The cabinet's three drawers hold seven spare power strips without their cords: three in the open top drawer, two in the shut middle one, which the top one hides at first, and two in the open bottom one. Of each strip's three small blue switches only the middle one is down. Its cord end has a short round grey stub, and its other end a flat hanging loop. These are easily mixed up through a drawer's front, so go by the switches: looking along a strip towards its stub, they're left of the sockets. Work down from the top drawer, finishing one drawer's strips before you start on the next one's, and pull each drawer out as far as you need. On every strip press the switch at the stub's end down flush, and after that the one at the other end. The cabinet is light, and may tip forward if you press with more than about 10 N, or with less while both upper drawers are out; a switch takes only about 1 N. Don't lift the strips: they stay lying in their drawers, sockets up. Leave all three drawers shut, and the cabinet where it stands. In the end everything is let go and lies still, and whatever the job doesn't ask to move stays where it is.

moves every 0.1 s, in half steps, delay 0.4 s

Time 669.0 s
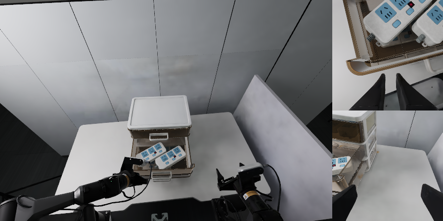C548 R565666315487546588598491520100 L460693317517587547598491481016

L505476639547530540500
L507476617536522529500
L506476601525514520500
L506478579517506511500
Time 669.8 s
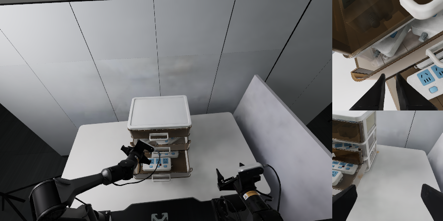C548 R565666315487546588598491520100 L459694354503567575586536465016

L505484516
L505484510
L505484508
L503484508
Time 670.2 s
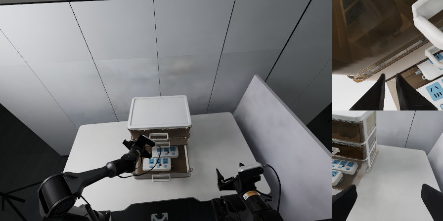C548 R565666315487546588598491520100 L459694361502565576586539466016

L503484508
L502488506
L500492504
L500496502
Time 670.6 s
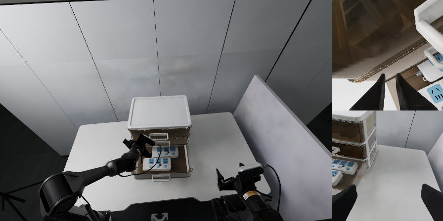C548 R565666315487546588598491520100 L459693362502565576585539465016

L500496502
L498496502
L500496502
L500496502
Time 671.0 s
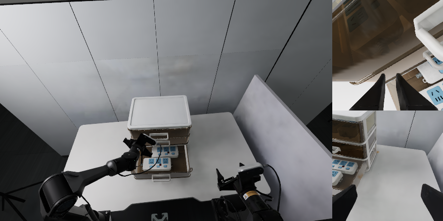C548 R565666315487546588598491520100 L460692363502564577585539465016

L500496502
L500496502
L500496502
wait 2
L507508485494504500500
L515518467488506501500
L531542434472514500500
L546566403460518501500
L557578390450520498500
L561582388446520496500
L557574408450516492500
L554566424454514492500
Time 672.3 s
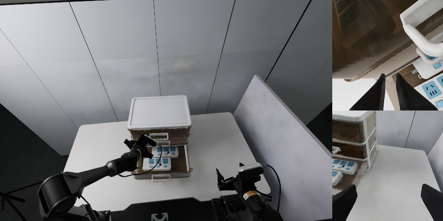C548 R565666315487546588598491520100 L462694358504569572584537460016

L555558440461510489500
L558554446463510487500
L551546458469506486500
L543538465473504486500
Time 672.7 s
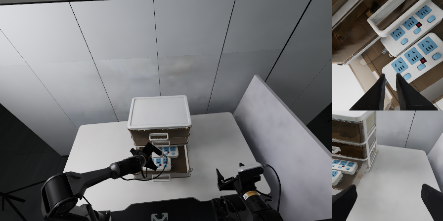C548 R565666315487546588598491520100 L470704343511585551581522446016

L526526476483502491500
L513518485490502495500
L507514490
L503514492
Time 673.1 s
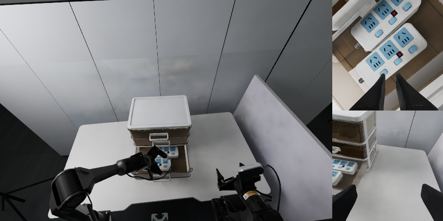C548 R565666315487546588598491520100 L478711336517593534579507440016

L501514492
L501512492
L501512492
L499510492
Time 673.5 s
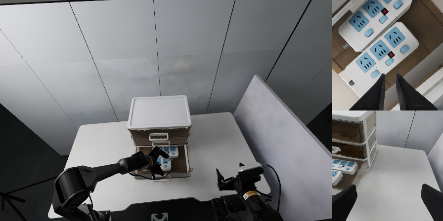C548 R565666315487546588598491520100 L480712335520594529579503438016

L496510494
L496506496
L498502496
hold
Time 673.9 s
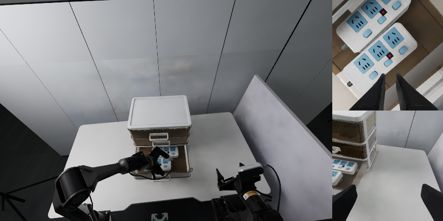C548 R565666315487546588598491520100 L481712335521593529579501439016

hold
hold
L501500490
L500500478
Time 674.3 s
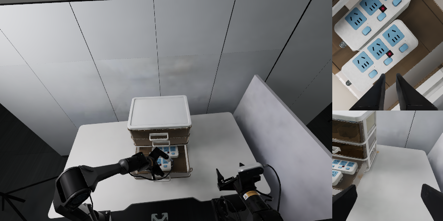C548 R565666315487546588598491520100 L481713334521594528579501439016

L500498468
L505494462
L505492464
L505494464
L502496476
L501496488
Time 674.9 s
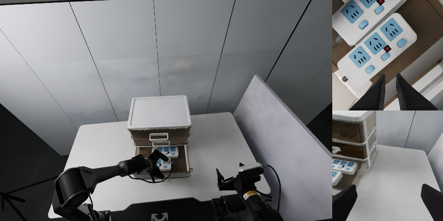C548 R565666315487546588598491520100 L480714330520594527580501439016

L500496494
L500496496
L500496496
L500496496
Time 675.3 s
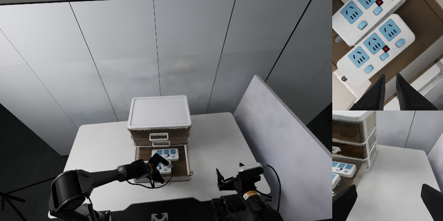C548 R565666315487546588598491520100 L481714326520594528580501439016

L500496498
hold
hold
hold
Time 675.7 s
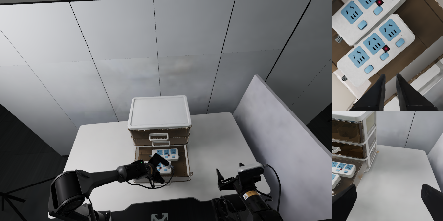C548 R565666315487546588598491520100 L481714325520594528580501439016

L487500511498490502500
L474502522498482504500
L459508535493466512500
L448512544491452517500
L454514545490444523500
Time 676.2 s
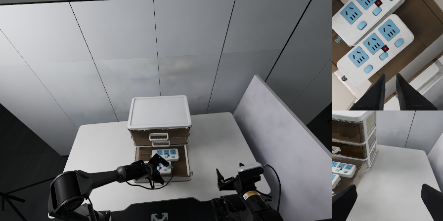C548 R565666315487546588598491520100 L481713325521594528579501439016

L461514539492444525500
L474512528494454524500
L480508521496464520500
L487504513499478512500
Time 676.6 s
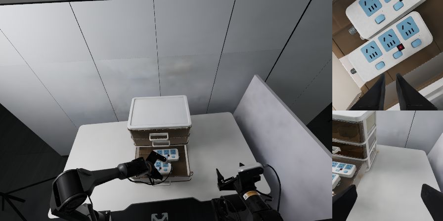C548 R565666315487546588598491520100 L475715329509596527589504454016

L493502510500488506500
L498500506
L500500506
L500500506
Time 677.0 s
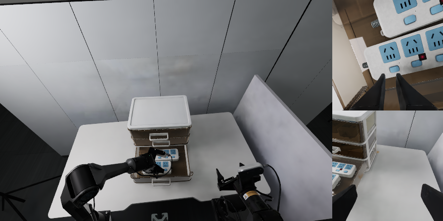C548 R565666315487546588598491520100 L471716333492597525596514476016

L502500506
L502500506
L500502504
hold
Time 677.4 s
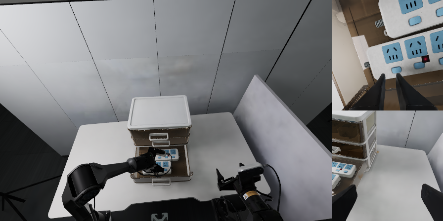C548 R565666315487546588598491520100 L471716333490596525597515479016

hold
hold
hold
L496514502498500504500
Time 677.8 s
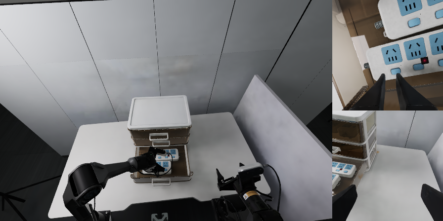C548 R565666315487546588598491520100 L471716334489596525597516479016

L492526501495498508500
L492528501495498508500
L494524502496498506500
L498516502
L500512502498500502500
L500508502
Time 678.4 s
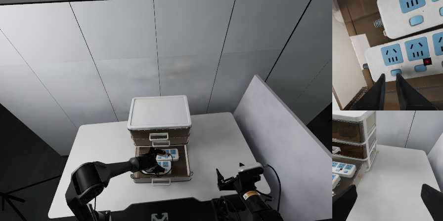C548 R565666315487546588598491520100 L471719334487596523596518479016

L498506502
L498504502
L498504502
L498504502
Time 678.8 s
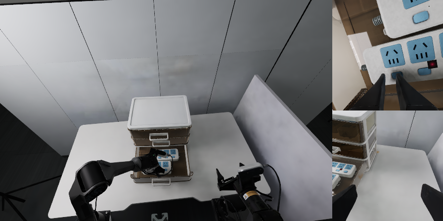C548 R565666315487546588598491520100 L470722334485597521596520479016

L498504502
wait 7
L498480498502500496500
L498460498507500490500
L498462498507500490500
L502468498507500492500
L506474498504498494500
L506474496504498494500
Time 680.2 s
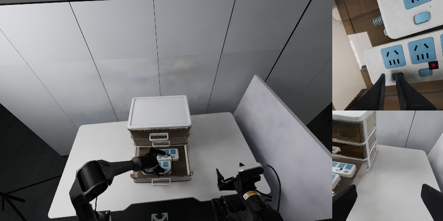C548 R565666315487546588598491520100 L470721334485597521596520480016

L524472498504490494500
L542472497502480496500
L584472499502476494500
L621476493503476492500
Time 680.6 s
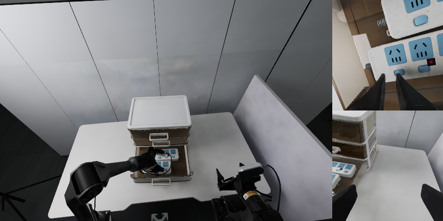C548 R565666315487546588598491520100 L470718334487596523596517480016

L611492491502484494500
L585508489500490496500
L545506489
L523498490
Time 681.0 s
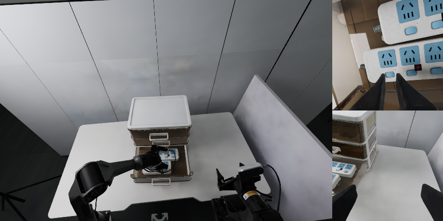C548 R565666315487546588598491520100 L477716336486596524598517489016

L513488491
L513486491
L513486491
L513486491
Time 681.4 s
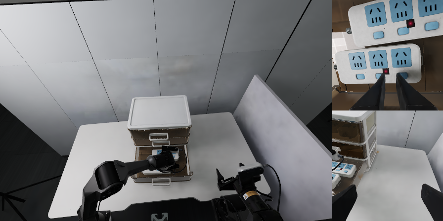C548 R565666315487546588598491520100 L489718336485596523598517494016

L511488493
L506490496
L502492498
L502494500
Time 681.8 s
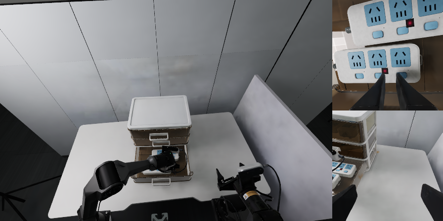C548 R565666315487546588598491520100 L490718335485596523599516495016

L500496500
hold
hold
hold
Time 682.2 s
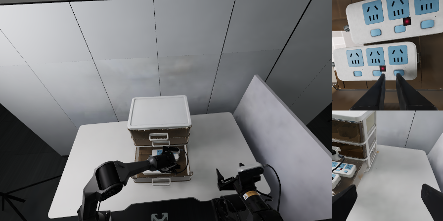C548 R565666315487546588598491520100 L491717335486596523599516495016

hold
hold
L500514498498500504500
L500526496498502506500
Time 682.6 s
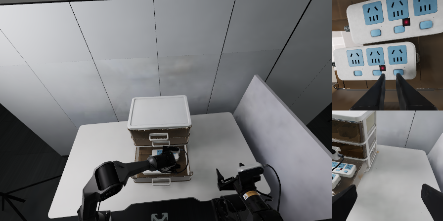C548 R565666315487546588598491520100 L491717335486596523599515495016

L502530498495502508500
L502530498495500508500
L502524500
L500520500
L500514500
L502510500
L502510500
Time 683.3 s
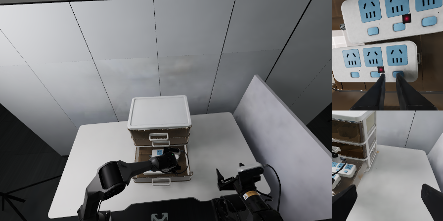C548 R565666315487546588598491520100 L491720334484596522598518495016

L500510500
L502508500
L502506500
L502504500
hold
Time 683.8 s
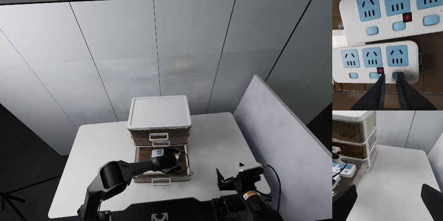C548 R565666315487546588598491520100 L491721334483596521598519495016

hold
L500474500502500494500
L500448500507500488500
L498452500507500490500
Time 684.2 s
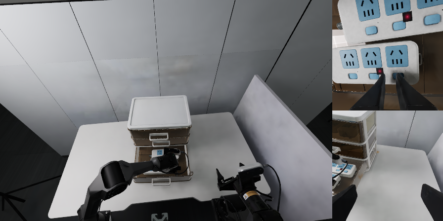C548 R565666315487546588598491520100 L491722334483596521598519495016

L498466500506502494500
L492484505516502501500
L487490513526504506500
L479490533546506506500
L476486548560510505500
L468490572562508501500
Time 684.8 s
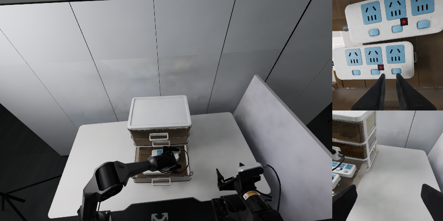C548 R565666315487546588598491520100 L492717334486596524599515495016

L463492587558506497500
L464494581542502495500
L466496572528498496500
L474496546516496497500
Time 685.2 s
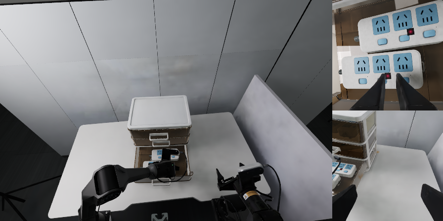C548 R565666315487546588598491520100 L488718339484587546598521496016

L482498525508498501500
L487498511
L489498507
L490498505
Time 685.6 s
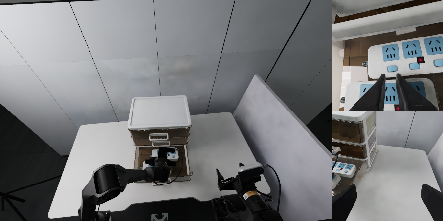C548 R565666315487546588598491520100 L484718351487575565598518499016

L490496505
L492496503
L494496504
L496496502
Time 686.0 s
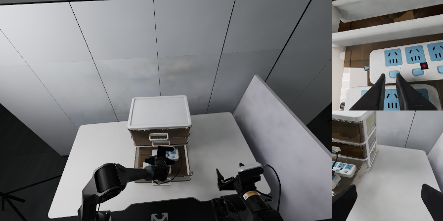C548 R565666315487546588598491520100 L484718352486574566598518500016

L498496502
L498496502
L498496502
hold
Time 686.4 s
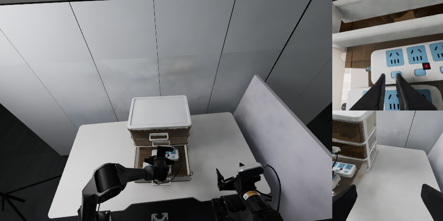C548 R565666315487546588598491520100 L483718353486573566598519500016

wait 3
L498510500498498502500
L496520502498498504500
L496524502498498506500
L498528502496498506500
L502522502
L504518502
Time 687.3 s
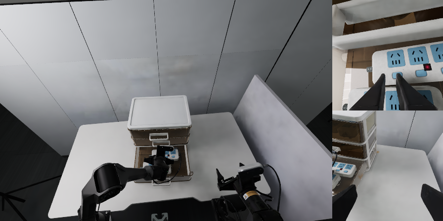C548 R565666315487546588598491520100 L482718353486573566598519500016

L504512502
L504510502
L504508500
L504508500
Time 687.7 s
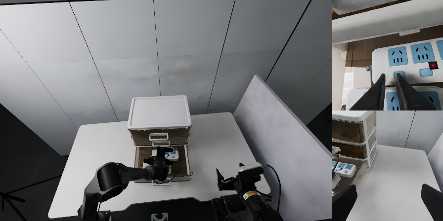C548 R565666315487546588598491520100 L481721353483574565598522500016

L504508502
L504508502
L504508500
L504506500
L502504498
L502504498
L502504498
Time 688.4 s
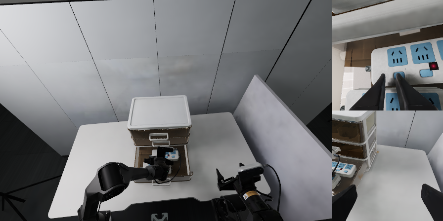C548 R565666315487546588598491520100 L482722353483574565598522500016

L500504498
L502504498
L500504498
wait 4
L500480498502502496500
L500458498505502492500
L500460498505500492500
L498464500504500494500
L496474500
L496478498
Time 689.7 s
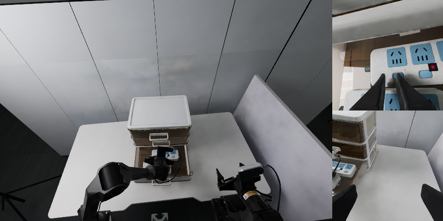C548 R565666315487546588598491520100 L482722353484574565598521501016

L511478487502506500500
L526478474502512500500
L562468473498524496500
L590458477497532490500
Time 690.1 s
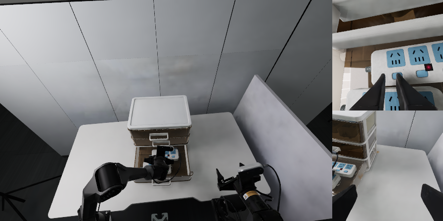C548 R565666315487546588598491520100 L482719353486574566598519500016

L598460506493536489500
L594468529491536491500
L563484539492530495500
L533498541492520499500
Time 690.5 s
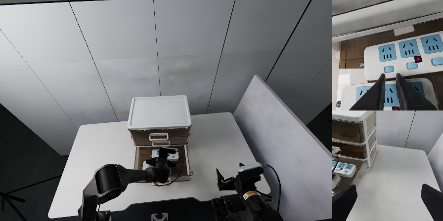C548 R565666315487546588598491520100 L488719350491575565598518493016

L510498529496510502500
L505490516
L503482508
L504478506
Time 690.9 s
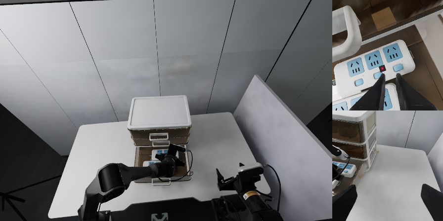C548 R565666315487546588598491520100 L502717352507579560595513473016

L504478506
L502478506
L502482504
L500484504
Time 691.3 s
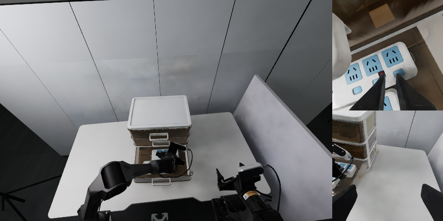C548 R565666315487546588598491520100 L502719354507581558594514470016

L500486502
L500492502
L498496502
hold
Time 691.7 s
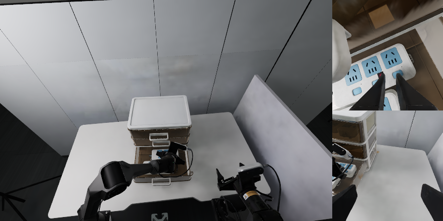C548 R565666315487546588598491520100 L503718355508581559594513470016

hold
hold
hold
L498516500500500502500
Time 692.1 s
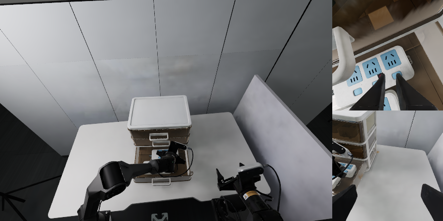C548 R565666315487546588598491520100 L503717355508580559594513470016

L500530500498500506500
L500534500498500506500
L500536500498500506500
L500528500
L502522500
L502516500
L502512502
L502512500
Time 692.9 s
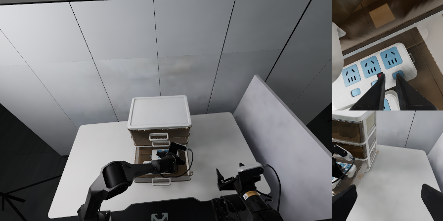C548 R565666315487546588598491520100 L503720355506581558594514470016

L502512500
L502512500
L502512500
L502512500
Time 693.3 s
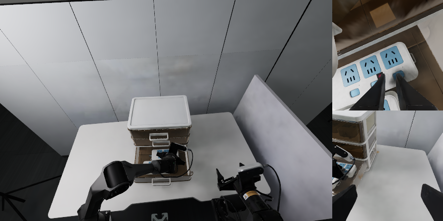C548 R565666315487546588598491520100 L503721355506581558594515470016

L502508498
L500506498
L500504498
L500504498
L500504498
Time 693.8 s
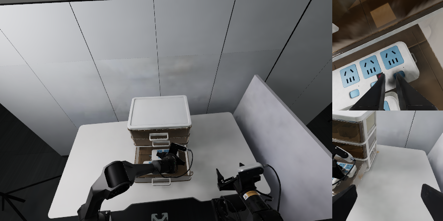C548 R565666315487546588598491520100 L502722355505581559594515470016

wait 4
L500472498500500496500
L500442498505500490500
L500442496505502492500
L500450494505502492500
L496468472500506498500
L492478447498510502500
L476458420498514500500
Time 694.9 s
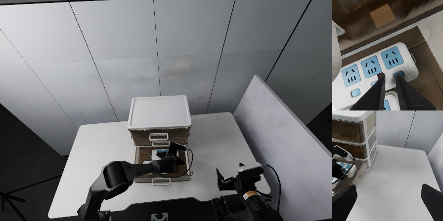C548 R565666315487546588598491520100 L503719355507580559594514470016

L459436403498516494500
L438428397499514486500
L424432398498510478500
L414454397492508471500
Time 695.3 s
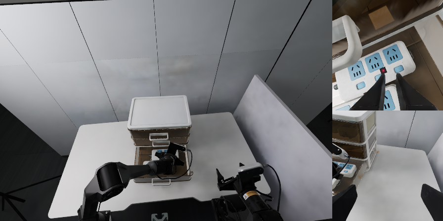C548 R565666315487546588598491520100 L501716351509580559594514468016

L412472395488506469500
L416488399487506467500
L419496403487506465500
L433524433483498481500
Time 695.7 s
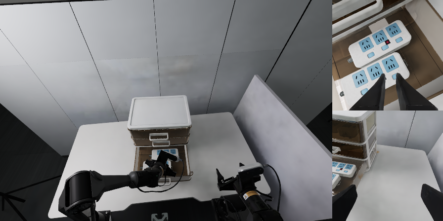C548 R565666315487546588598491520100 L490706334519581556592506461016

L445550462482494497500
L465554487485490507500
L474550500487488509500
L484532505491492507500
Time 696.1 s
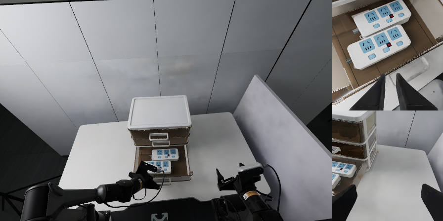C548 R565666315487546588598491520100 L475705318533581549590488459016

L492512503
L494502502
L496498500
L496498500
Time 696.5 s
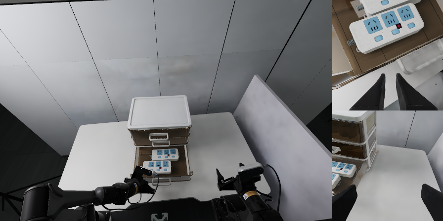C548 R565666315487546588598491520100 L470714314529585543592487464016

L496498500
L496498502
hold
hold
